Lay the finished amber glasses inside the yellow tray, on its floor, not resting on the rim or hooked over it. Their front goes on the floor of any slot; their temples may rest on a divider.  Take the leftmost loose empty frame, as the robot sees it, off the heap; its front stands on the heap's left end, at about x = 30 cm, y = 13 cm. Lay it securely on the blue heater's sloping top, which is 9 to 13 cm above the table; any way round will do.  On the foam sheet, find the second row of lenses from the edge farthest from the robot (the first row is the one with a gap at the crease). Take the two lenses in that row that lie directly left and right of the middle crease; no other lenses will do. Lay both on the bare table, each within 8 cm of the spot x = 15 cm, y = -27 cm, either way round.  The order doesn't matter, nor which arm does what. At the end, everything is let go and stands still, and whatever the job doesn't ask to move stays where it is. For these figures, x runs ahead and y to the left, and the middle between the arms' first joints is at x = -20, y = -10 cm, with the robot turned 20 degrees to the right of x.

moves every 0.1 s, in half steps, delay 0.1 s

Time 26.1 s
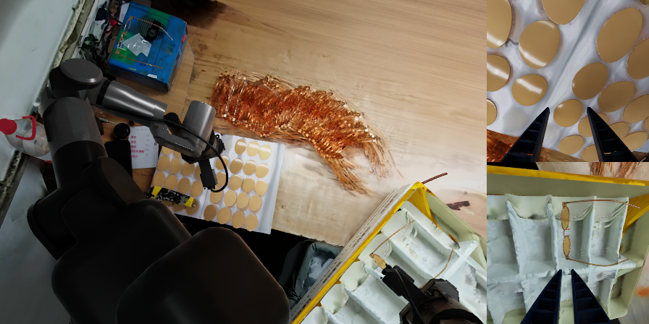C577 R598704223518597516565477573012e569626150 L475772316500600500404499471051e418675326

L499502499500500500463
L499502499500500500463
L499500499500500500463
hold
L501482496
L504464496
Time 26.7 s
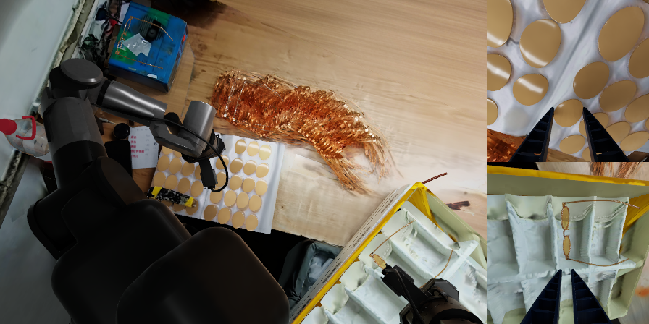C577 R598704223518597516565477573012e569626150 L475771316499600500404499471038e419675327

L533438488500504497490
L555422476
L591448456501508496490e585510521
L615480443501512496490e619532512
L619496436500516497490
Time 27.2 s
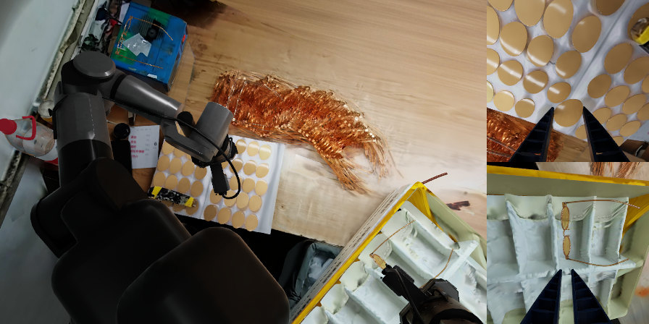C577 R598704223518597516565477573012e569626150 L487759309500600500403500474038e430675329

L619500439500514497490
L618500437499512496490
L617500439500512497490e628504473
L617500439500512497490e626494463
L619500439500512497490
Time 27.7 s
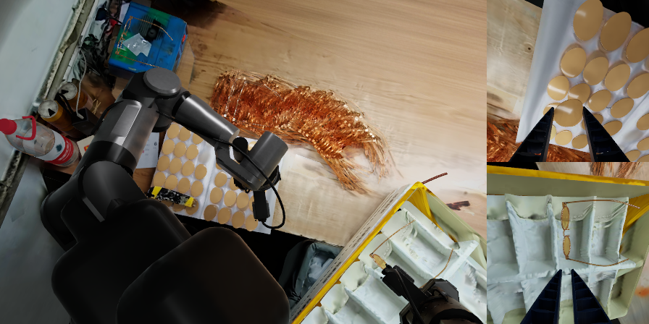C577 R598704223518597516565477573012e569626150 L517760292502600499401501485038e461682324

L617508439500512497490
L612516437500512497490
L590552451501508499490e584494431
L568582464501506499490e566500430
L535586485
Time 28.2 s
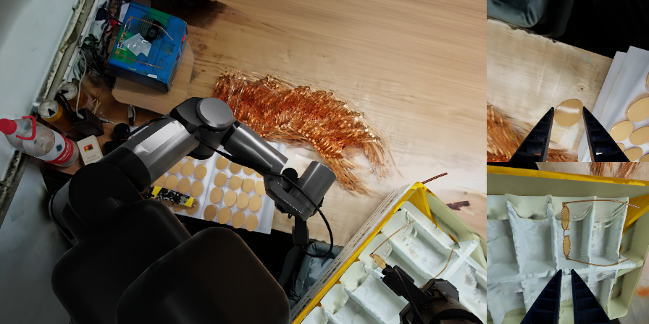C577 R598704223518597516565477573012e569626150 L544769278504600498400504494038e486683308

L516576490
L503554497
L499532499
L501512499500500500514
L500504497500500500512e508488503
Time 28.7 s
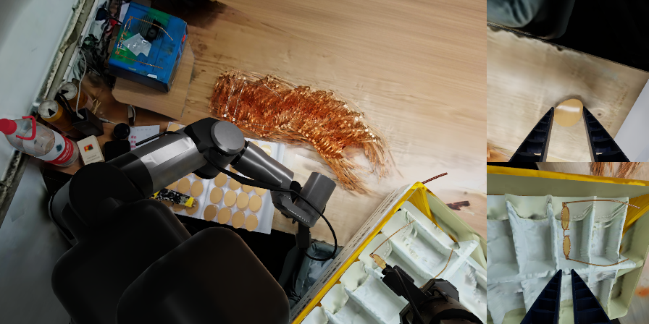C577 R598704223518597516565477573012e569626150 L547783276503600499400503495039e491687299

L503500497500500500510e507486504
L503496506
hold
hold
hold
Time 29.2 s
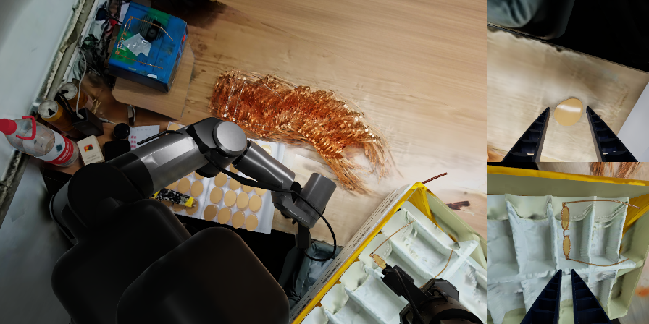C577 R598704223518597516565477573012e569626150 L547783276503600499400503495049e491686298

hold
L500480500
L499462501
L491430508499504499500
L480404514499506499500
L450410535501520499500
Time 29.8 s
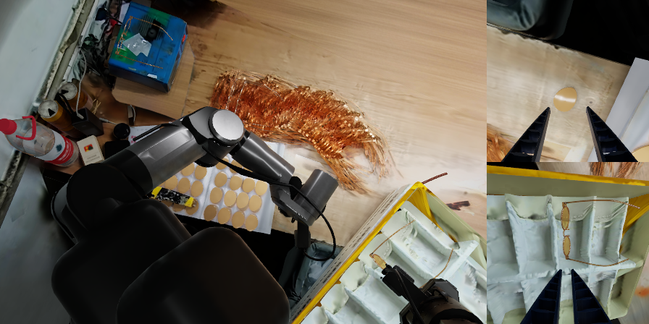C577 R598704223518597516565477573012e569626150 L545773277503600499400503497049e489681306

L423430547503534500500e450432591
L399466563503540503500e434438587
L393488568501544501500
L385500565501544504500
L383502564503544503500
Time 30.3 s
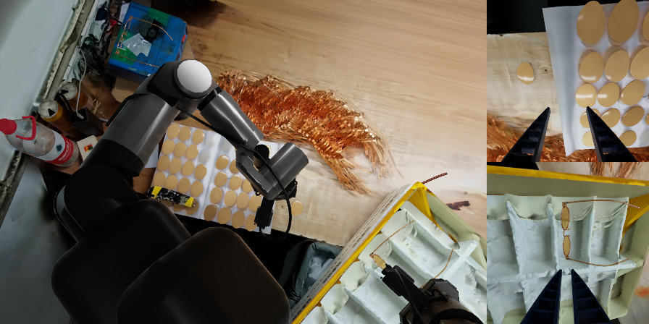C577 R598704223518597516565477573012e569626150 L523761290502600499405502530049e473668326

L386502564501544501500
L385502565500544503500
L395512558501538504500
L402522554501530504500
L432528533500516503500
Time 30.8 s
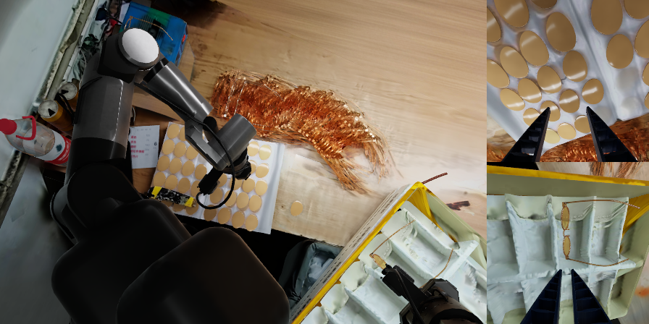C577 R598704223518597516565477573012e569626150 L496762307500600500424500565049e449659336

L457530519501504501500
L483518506
L491506506
hold
hold
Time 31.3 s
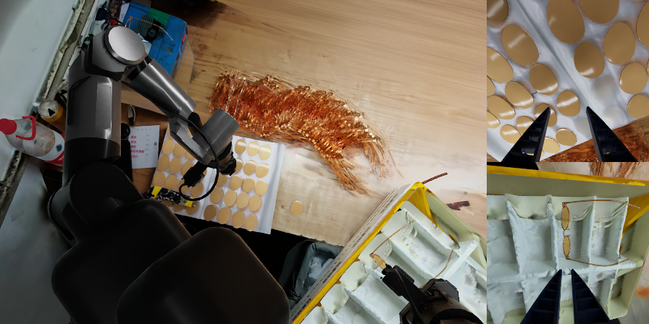C577 R598704223518597516565477573012e569626150 L488766310500600500427500569049e442658336

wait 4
L500512500500498500500
L500522500500494500500
L499526496
L499524496
L499516499
L499510499
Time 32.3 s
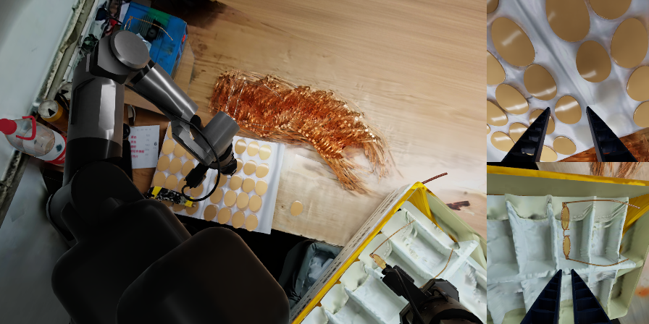C577 R598704223518597516565477573012e569626150 L488771311500600500425500567049e443661336

L500504497500500500460
L500502497499500501460
L499502499499500501465
L499502499500500500465
L499502499500500500465
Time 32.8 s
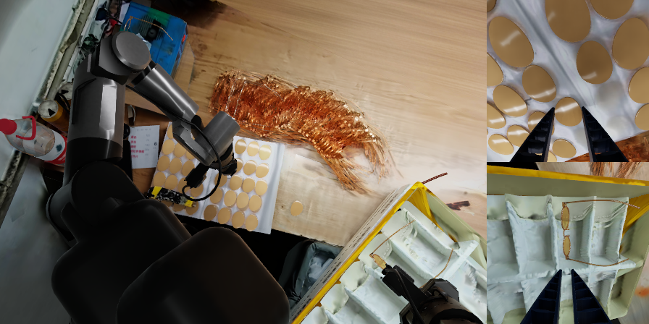C577 R598704223518597516565477573012e569626150 L488772311499600500425500566036e443661336

hold
L501484499
L504466496
L533438490
L555420485500498497490
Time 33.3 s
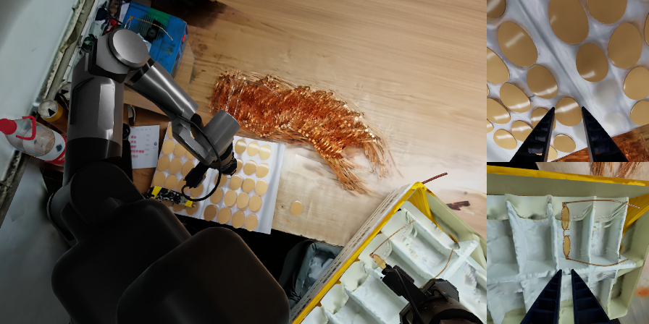C577 R598704223518597516565477573012e569626150 L489767310498600500425499566036e444660336

L596446475500496494490
L619480467500494494490
L628498462499492496490e599542473
L625500464500492497490e596540464
L625502461500492497490
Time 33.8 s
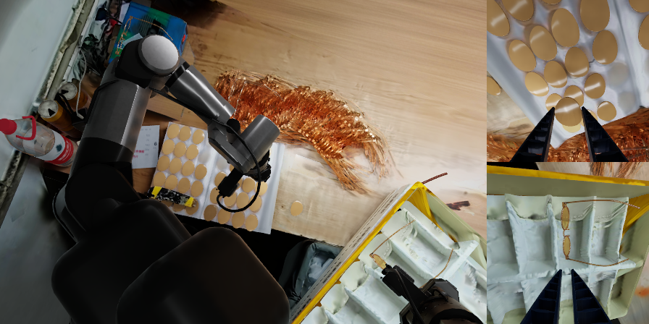C577 R598704223518597516565477573012e569626150 L514760303501600499421501562036e462662332

L625500461500492497490
L623510463499490496490
L622520464499492496490
L594554470500494497490
L571584475
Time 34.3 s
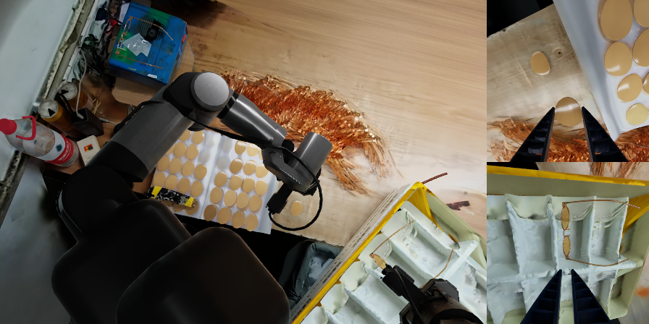C577 R598704223518597516565477573012e569626150 L542763294502600499417503556036e484669319

L533590488
L513578493
L503552500
L499530499
L501512501500498500514
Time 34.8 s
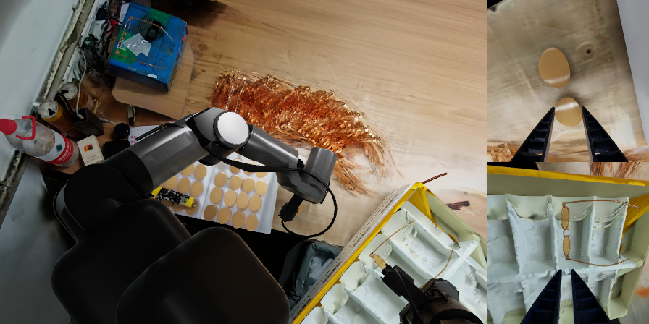C577 R598704223518597516565477573012e569626150 L552782291503600499417503555036e493680303

L500504500500498500514
L501500499500500500511
hold
hold
hold
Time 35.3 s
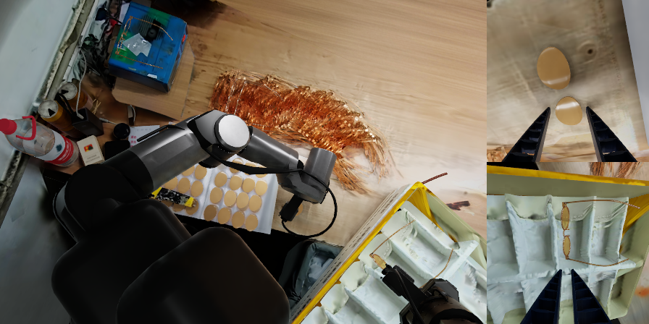C577 R598704223518597516565477573012e569626150 L552783291503600499416503555049e493680302

hold
L500484500
L500470500
L500440503
L496418504
L494408508
L490412510
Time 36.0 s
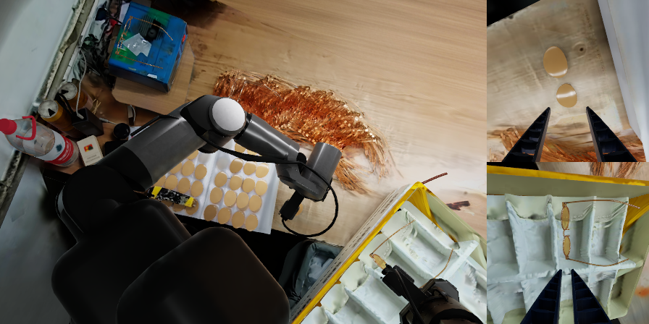C577 R598704223518597516565477573012e569626150 L550770291503600499416503554049e491674309

L491434508
L496456504
L497480500
L500492500
hold
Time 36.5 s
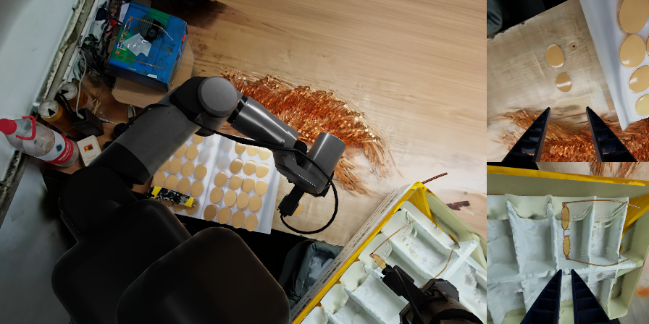C577 R598704223518597516565477573012e569626150 L549758293503600499416503555049e489667315

hold
hold
hold
hold
hold
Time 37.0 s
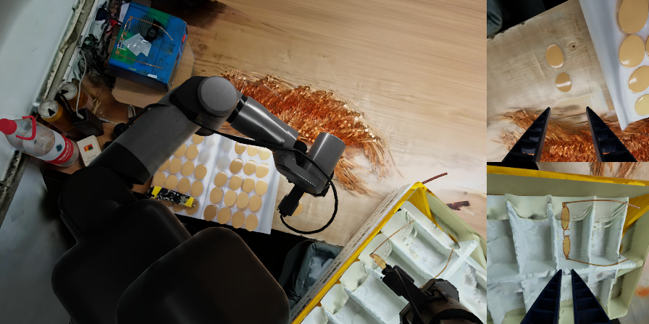C577 R598704223518597516565477573012e569626150 L549758293503600499416503555049e489667315

hold
hold
hold
hold
hold
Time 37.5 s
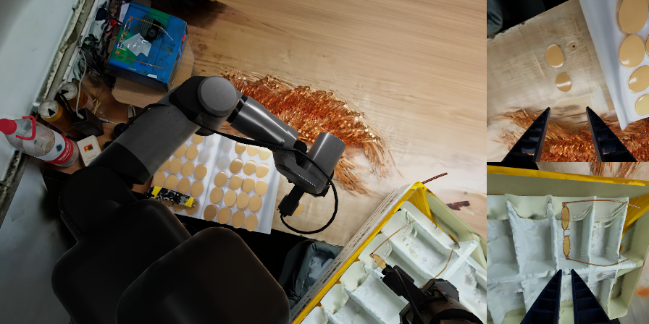C577 R598704223518597516565477573012e569626150 L549758293503600499416503555049e489667315

hold
hold
hold
hold
hold
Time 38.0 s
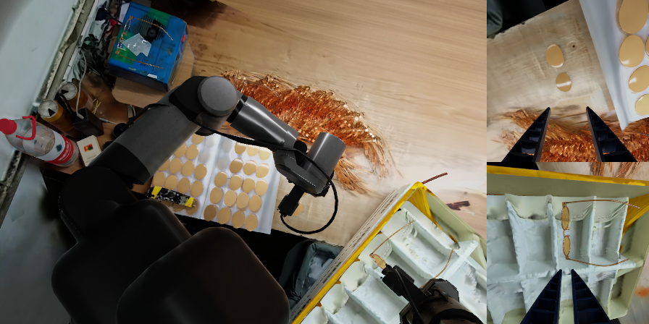C577 R598704223518597516565477573012e569626150 L549758293503600499416503555049e489667315

done
